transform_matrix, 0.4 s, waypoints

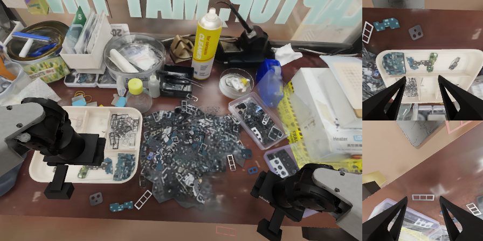R 367 -271 22, -1 -1 -100, 59 80 -1, 71. L 476 202 78, 1 0 -100, 7 100 0, 70. Camera 323 -8 586, 45 -6 -89, -4 -100 5
right matrix: -0.805 0.594 -0.005 0.367 0.594 0.805 -0.011 -0.271 -0.002 -0.012 -1.000 0.022; gripper: 0.071
left matrix: -0.998 0.065 0.007 0.476 0.065 0.998 -0.001 0.202 -0.007 -0.001 -1.000 0.078; gripper: 0.070

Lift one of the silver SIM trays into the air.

right matrix: -0.805 0.593 -0.009 0.366 0.593 0.805 -0.010 -0.271 0.002 -0.013 -1.000 0.011; gripper: 0.072
left matrix: -0.998 0.065 0.007 0.475 0.065 0.998 -0.001 0.203 -0.007 -0.001 -1.000 0.078; gripper: 0.072
